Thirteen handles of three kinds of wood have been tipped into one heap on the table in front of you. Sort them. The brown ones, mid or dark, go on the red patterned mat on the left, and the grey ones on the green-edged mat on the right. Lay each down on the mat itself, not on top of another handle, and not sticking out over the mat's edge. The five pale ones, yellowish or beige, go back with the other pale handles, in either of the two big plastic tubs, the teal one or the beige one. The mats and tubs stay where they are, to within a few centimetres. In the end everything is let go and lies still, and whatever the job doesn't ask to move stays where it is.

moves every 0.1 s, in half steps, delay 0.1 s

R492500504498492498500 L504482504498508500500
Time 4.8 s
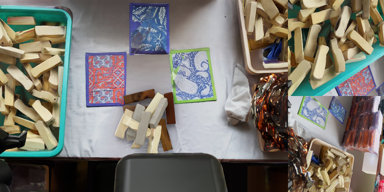C579 R615721281469556577592499538107e589703172 L398757278522585549592500460107e427710182

R483500511494482498500 L509466510496516502500
R465502522488462495490 L517440525494536506500
R454504531485448491490e612460534 L528424535490554507500e379456527
R446504537485440485485e623452551 L528426542491566513500e364444544
R442508537483436483490 L528440542491570515500
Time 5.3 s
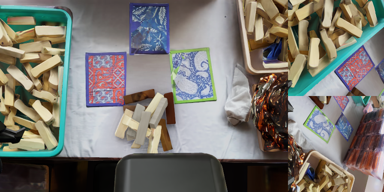C579 R605721287449565557574499567096e604698179 L403744284533588534572500431107e411704188

R440512539485434481486 L532456542491570515500
R442518541487434481490 L531462546493568516500e400430580
R442530541489434479486 L533468546495570516500e407420585
R444540541493436478490 L527472545495570518500
R444558541495436476485 L524474543497564516500
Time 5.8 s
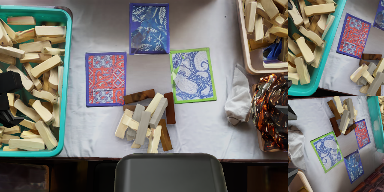C579 R590727296441579515523499597075e626687203 L413735294534594505517500401107e388688206

R444572541497434476490 L525474545501562516500e451416591
R450572541499438476484 L518478535503546512500e462422570
R450570543503442480489 L503482524503530512500
R456546538505458488493 L503492512500514506500
R467530528504472494500 L500496506
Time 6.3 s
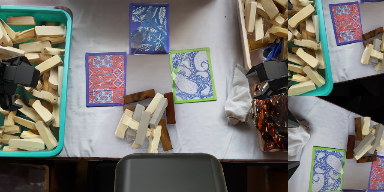C579 R578745305457589487472501596057e627686228 L418731301526597495481500402107e380675221

R485510517502488496500 Le492478504
R492502506e501494512 Le492478502
Re506490504 L494500500
hold
hold
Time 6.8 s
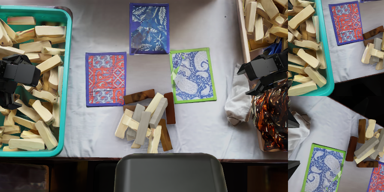C579 R576747307459590485467500594057e624688234 L417730302525597495481500402107e379672222

hold
hold
hold
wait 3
R483504491502494498500
R465506484502486494500
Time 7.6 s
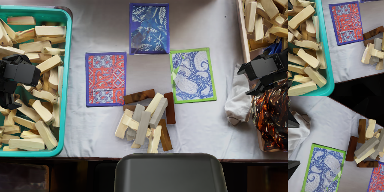C579 R575747306460590486466500594057e623689234 L417730302525597495481500402107e379672222

R428512466505474488500
R397516454509464485500
R375518441509456483500
R371518441511456483500e460530536
R365516441513454485500e452530541
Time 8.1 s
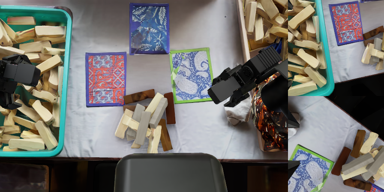C579 R551751295479596483440501580057e616694238 L417730302525597495481500402107e379672222

R371516441515454485500
R367516441517454487500
R366518439517454489500
R366518439518454491500e415528549
R368518437518454491500e409522553
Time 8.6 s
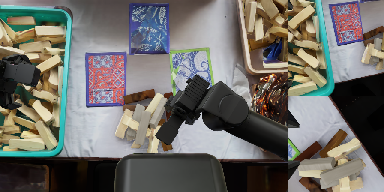C579 R519756281496600495413499550057e599703247 L417730302525597495481500402107e379672222

R381528446520458491500
R389540448518460493500
R432546466510474495500
R467546482504488498500
R494528496e491494513
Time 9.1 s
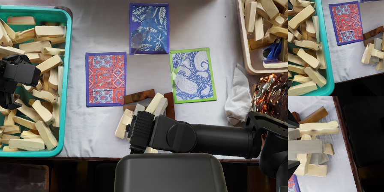C579 R498765272501600507403499526057e582708253 L417730302525597495481500402107e379672222

R498510494e497492514
hold
hold
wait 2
R496516502498500500500
R494530504496502500500
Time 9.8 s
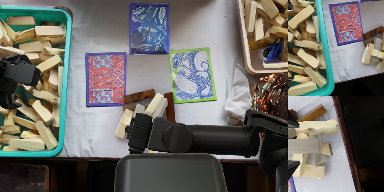C579 R498767271501600507403499525057e581707255 L417730302525597495481500402107e379672222

R498536504
R500534500
R500532498e496496508
R500530498e497494510
R502516502500498500460
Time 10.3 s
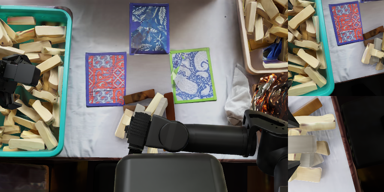C579 R497776272501600505403500526057e580707255 L417730302525597495481500402107e379672222

R502504500500500500460
R502500502500500500460
R502500500500500500469
R500502500500500498469
R500500500500500498469
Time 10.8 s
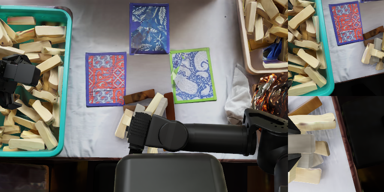C579 R497776272501600505403500526032e580707256 L417730302525597495481500402107e379672222

R500490500
R500480500
R500458502
R500442504
R498434504
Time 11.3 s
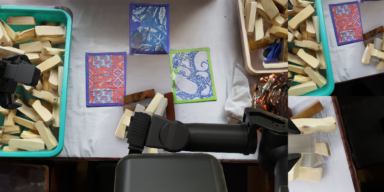C579 R498769272502600505403501525032e580705257 L417730302525597495481500402107e379672222

R498434504e508476530
R498450504e506472532
R500466506
R502486502
hold
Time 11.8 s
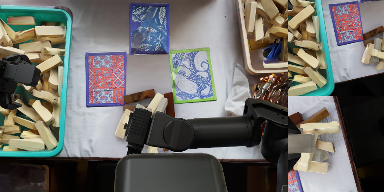C579 R497758272502600505403500526032e582702262 L417730302525597495481500402107e379672222

hold
hold
R511502515500508500490
R520506533498516500490
R538514568498534502490
R553520597500548502490e533482508
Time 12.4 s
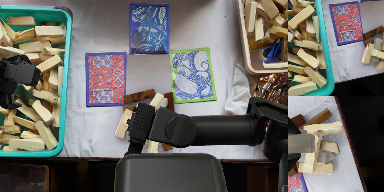C579 R501759279501600504407500537032e584701262 L417730302525597495481500402107e379672222

R568524612498556500490e531478510
R571520622500556500490
R573522622500558500490
R571522620500558500490
R571524620500560502490
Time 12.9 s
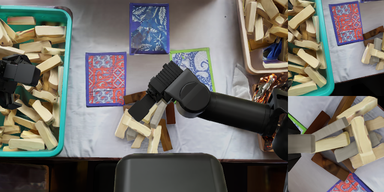C579 R519765308502600502437500578032e587698264 L417730302525597495481500402107e379672222

R567522619500558504490
R567522617498558502490
R567522617498558502490
R554538601500548502490
R545556582500540502490
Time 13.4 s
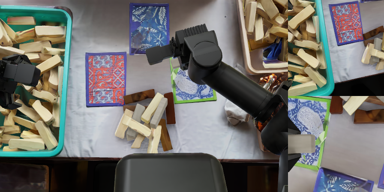C579 R536773337501600501482499598032e580696267 L417730302525597495481500402107e379672222

R520570541500522500490
R507572514500508500490
R496556498
R500540496
R498530498
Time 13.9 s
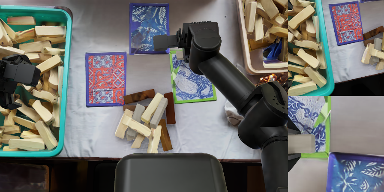C579 R539789342500600501492499600032e567696270 L417730302525597495481500402107e379672222

R498524498
R496514500500500500514
R496506500500500500510
R496502500500500500508
hold
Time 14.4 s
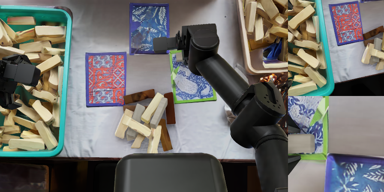C579 R539791342501600501492499600040e564695271 L417730302525597495481500402107e379672222

hold
hold
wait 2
R500482498
R500462498
R500428492500494502500
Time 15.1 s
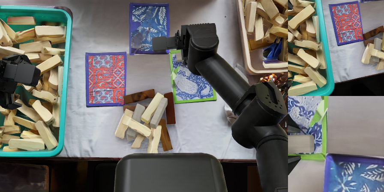C579 R538787342500600501492499600040e569696270 L417730302525597495481500402107e379672222

R495402484500490504500
R475418445499466512508
R453446406497442520508
R449472381491432521505
R449478379487432521500
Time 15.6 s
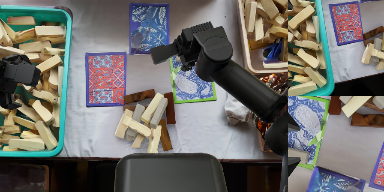C579 R529769326488599495457499590047e587696265 L417730302525597495481500402107e379672222

R449478379485432519507
R449476381485432517507
R450490387483434513505
R454504394483438511500
R470522436488462507500
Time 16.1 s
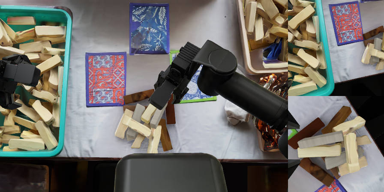C579 R515765296483594471413499549053e592697262 L417730302525597495481500402107e379672222

R488536473494484500500
R500526492
R500510496
R500502500
hold
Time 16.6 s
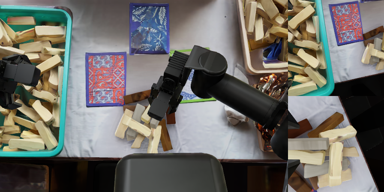C579 R513770292485593467410500543053e588698263 L417730302525597495481500402107e379672222

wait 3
R498514496
R494530492
R493534488
R495534486
R495530488
R495528486
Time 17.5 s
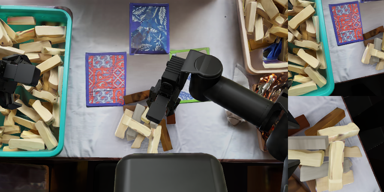C579 R512777291485593468410500543053e586699263 L417730302525597495481500402107e379672222

R498514492500500502460
R500504496500500502460
R502500500500500500460
R502500500500500500477
R502500500500500500478
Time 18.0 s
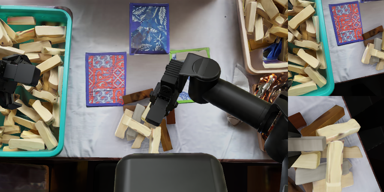C579 R511779290484593468410500543023e585700262 L417730302525597495481500402107e379672222

R502500500500500500478
R500500500500500500478
R500490500
R500480500
R500458500
R500440502
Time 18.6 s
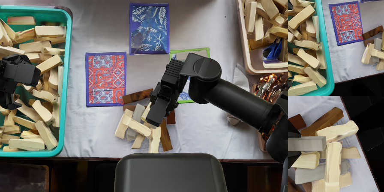C579 R512774289485593467409500542023e588699262 L417731302525597495481500402107e379672222

R498424504
R498416506
R498420506
R498428506
R498448504
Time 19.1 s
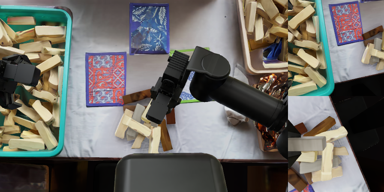C579 R512757289485593467409500542023e592696263 L417731302525597495481500402107e379672222

R498464504
R498484502e507480514
R498494502e505482514
R502498502
hold
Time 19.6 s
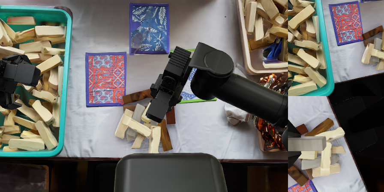C579 R512752289484593468409500542023e594693265 L417731302525597495481500402107e379672222

hold
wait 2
R511506515504510498490
R522512531506522498490
R547524561514544493490
R565534585519562489490
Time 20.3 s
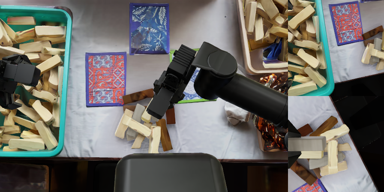C579 R516755297482595476418499558023e596693263 L417731302525597495481500402107e379672222

R577540594519570487490
R577542596517572485490
R582544600515574481490
R580544598513574479490
R560556579509560481490
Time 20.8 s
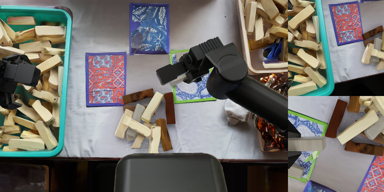C579 R539767325493600504476494597023e596696260 L417731302525597495481500402107e379672222

R543572560505546486490
R522578531502524492490
R507578510498510498490
R500558498
R500540496
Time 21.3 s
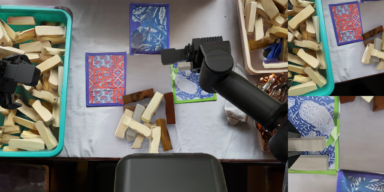C579 R544784331499600506492494599023e587700261 L417731302525597495481500402107e379672222

R498530498
R496526498
R496516498500500500514
R496506498500498500510
R498502498500498500508
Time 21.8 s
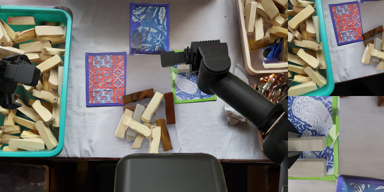C579 R543787331499600506492494599031e585701261 L417731302525597495481500402107e379672222

hold
hold
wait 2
R500482498 L516508495
R500464496 L532514490500504502500
R508424494500500502500 L569530478502510506489
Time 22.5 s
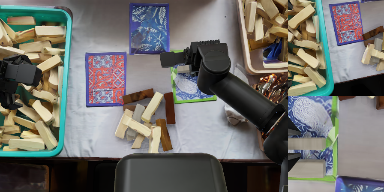C579 R543784330499600506491494599031e589700260 L419732301524597495480500402107e380674223

R513392489500498504500 L595542471502514508489e513528515
R547394473499490518508 L618548461502518508483e523546523
R576410454494484530508 L620548463505518510489
R609424438490484533513 L630548461502518506485
R605428436490480533509 L630550463502518506490
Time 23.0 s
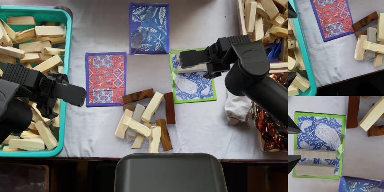C579 R558759318476597497479498598043e612690250 L447746292512599496468500405083e389687228

R605434440490482531514 L630550463502518506485
R601438442490484529511e568448432 L632550461502518506489
R578456460491488519507e542466454 L632550461504518508484e577562546
R555474473493494512500 L630554459502518508489e583556546
R523488487496498506500 L610560466502518508487
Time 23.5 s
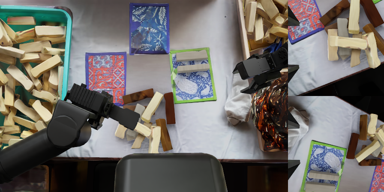C579 R574748307459590485467500594055e627681238 L474758284503600499456500410063e404703235

R512498497 L598568469502514506492
L559560479500508504495
L531548488
L508526496e504500508
L506510492e498496508
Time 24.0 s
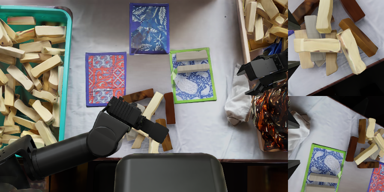C579 R576747307458590485467500594055e628679237 L487771280500600499450499413056e416710239

hold
hold
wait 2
L502516500500500498500
L504534502
L500544500498500498500
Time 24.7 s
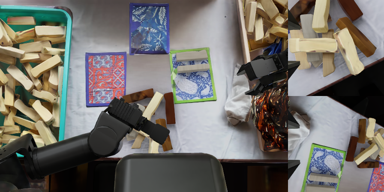C579 R576747307459590485467500594055e628679237 L487774281501600500450501413056e416710239

L504540498
L502534496
L502532496
L502520496498500500460
L502508496498500500460
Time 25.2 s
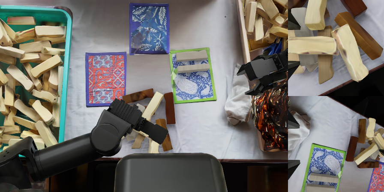C579 R576747307459590485467500594055e628679237 L488781281502600500450501413044e417711238

L504502496500502500460
L502502496500502500471
L502502496500500500471
L502502496500500500471
L502490496e496494508
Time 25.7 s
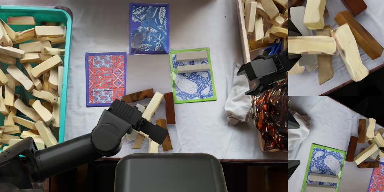C579 R576747307458590485467500594055e628679237 L488781280502600500450501413029e417711238

L500480498e493492512
L498458504
L498444506
L500452506
L500464506
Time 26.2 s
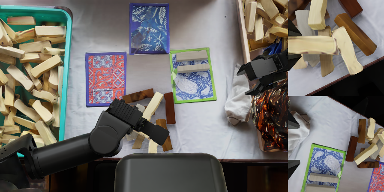C579 R576747307458590485467500594055e628679237 L488773280502600499450500414029e416709240

L498480506
L498492506e497492512
L496498504
L498496506
L500496504
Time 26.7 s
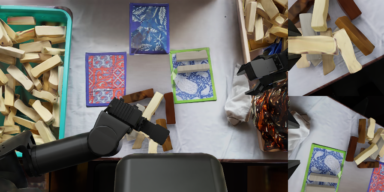C579 R576747307458590485467500594055e628679237 L488771280501600499450500413029e415708241

L500496504
L500498504
hold
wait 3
L486486501498498500490
L472470502498494500490
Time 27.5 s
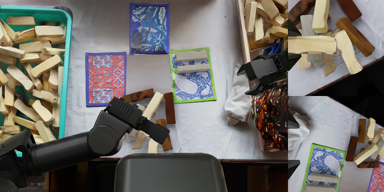C579 R576747307458590485467500594055e628679237 L486769280502600499451500413029e411706240

L435450512500486498490
L407440515500478498490
L375460517500472498490
L365484513498470498490e405426457
L351498514498468500490e411418451
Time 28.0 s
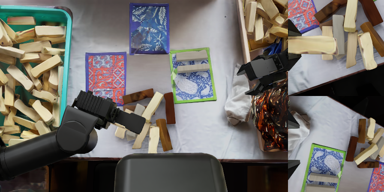C579 R576747307458590485467500594055e628679237 L464760283505600498468500405029e397695235

L353498518500470500490
L351500514498470500490
L350500512498470500490
L347502514498468500490
L349502514498468500490
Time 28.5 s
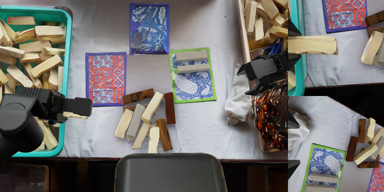C579 R576747307458590485467500594055e628679237 L426759288510599499498499400029e380672225

L349502514498468502490e473414481
L347502514498470502490e480418493
L352510510498470500490
L352514510498470500490
L404542505498482502490
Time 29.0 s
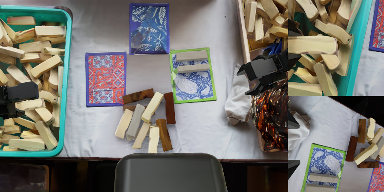C579 R576747307458590485467500594055e628679237 L394761292512599501522498402029e376659223

L454568501500492502490
L504564498500496494490
L502542500e513556489
L502528504
L504528500
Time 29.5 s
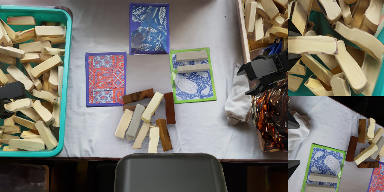C579 R576747307458590485467500594055e628679237 L388773293511599501526498403029e378669221

L502518498500500500514
L502506500500500500514
L500502500500500500512
hold
hold
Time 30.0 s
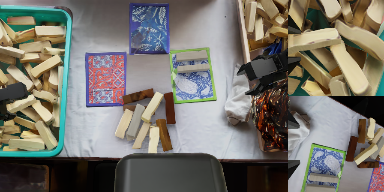C579 R576747307458590485467500594055e628679237 L388775293511599501526498403041e379672221

hold
hold
hold
L498482500
L496464500
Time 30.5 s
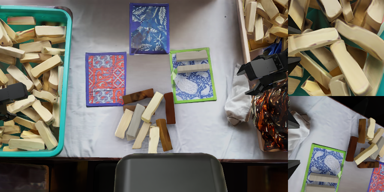C579 R576747307458590485467500594055e628679237 L389774292512599501526498403041e378668221

L500424500500506502500
L510398497500510502500
L558430499500530504500
L602478492498546508500
L646508492498548498507
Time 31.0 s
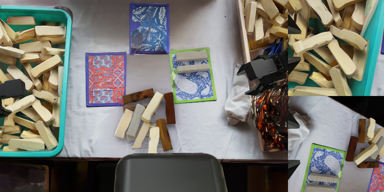C579 R576747307458590485467500594055e628679237 L398759292508600498507498400041e376659224

L650508504502546496507e530616490
L651506510504546496505
L651506508504548498500
L649506508504550498500
L649506506504550498500
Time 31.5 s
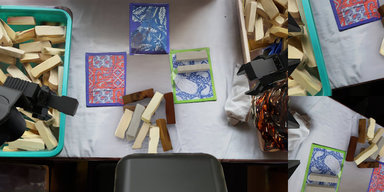C579 R576747307458590485467500594055e628679237 L432762291505600496465498407048e385683226

L647504506504548498500
L647504506502550498500
L645506506502550500500
L641506506504548500500
L642506504504548498500
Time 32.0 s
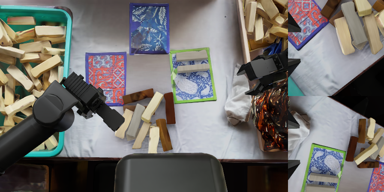C579 R576747307458590485467500594055e628679237 L468764292502600496428499431048e403699238

L640508504504548500500
L640508504504548500500
L640506504502550500500
L638508504502550500500
L639510506504548500500
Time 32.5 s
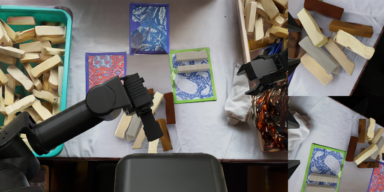C579 R576747307459590485467500594055e628679237 L502768292500600497405499468048e426706253

L622532505504542498500
L604554504504536498500e597480551
L556556501502520502500e560484533
L520544503502510504500
L502526504
